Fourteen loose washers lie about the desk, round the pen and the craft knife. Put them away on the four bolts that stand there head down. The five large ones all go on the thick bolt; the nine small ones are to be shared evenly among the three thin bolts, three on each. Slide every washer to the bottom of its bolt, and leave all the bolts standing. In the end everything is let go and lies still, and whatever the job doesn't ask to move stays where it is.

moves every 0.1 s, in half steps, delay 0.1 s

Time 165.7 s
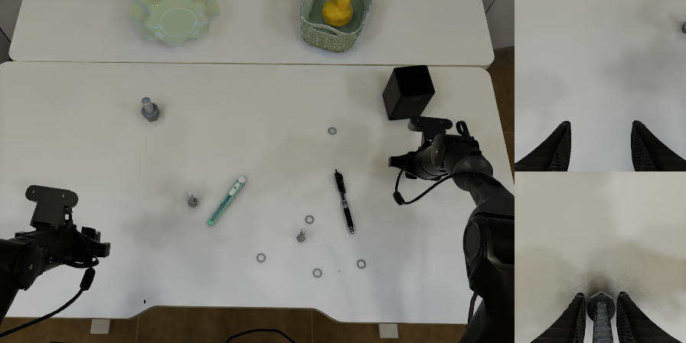C567 R581733351502597525599501490033 L423701306507590543599498489039

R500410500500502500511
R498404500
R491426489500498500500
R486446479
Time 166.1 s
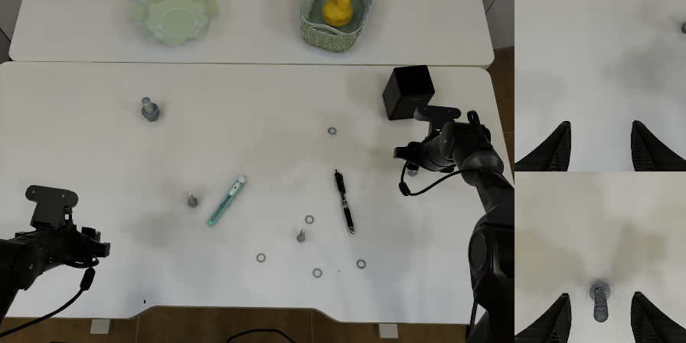C567 R581722351502597525599500489039 L423701306507590543599498489039

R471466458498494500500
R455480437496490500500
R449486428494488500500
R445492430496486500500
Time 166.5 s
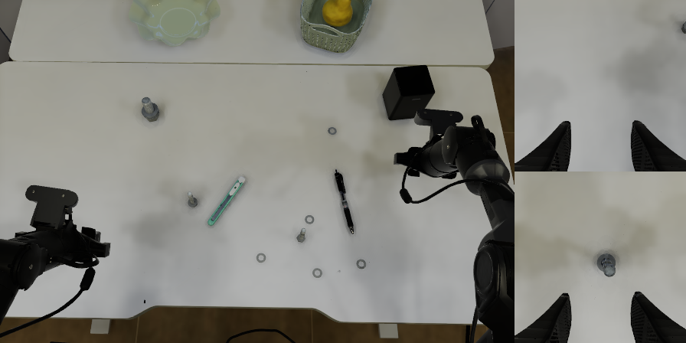C567 R575718341501598522600500493039 L423701306507590543599498489039

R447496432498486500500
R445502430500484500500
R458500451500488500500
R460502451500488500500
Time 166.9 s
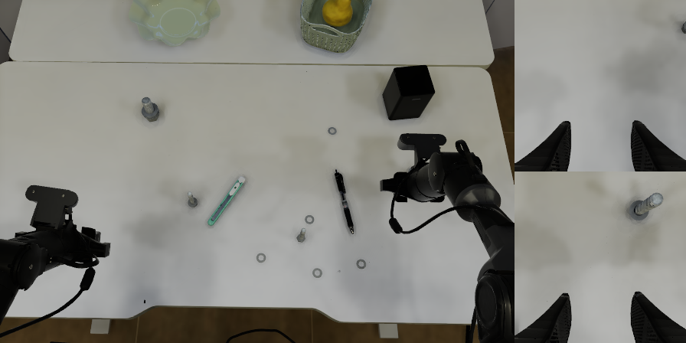C567 R568719331500598520600500500039 L423701306507590543599498489039

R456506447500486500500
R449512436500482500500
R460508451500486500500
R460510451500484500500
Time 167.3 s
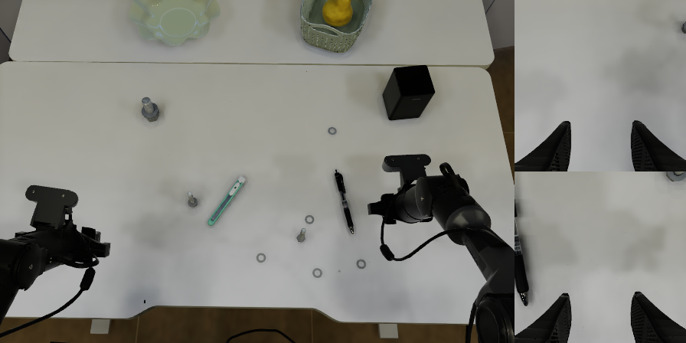C567 R562722320498598518600500508039 L423701306507590543599498489039

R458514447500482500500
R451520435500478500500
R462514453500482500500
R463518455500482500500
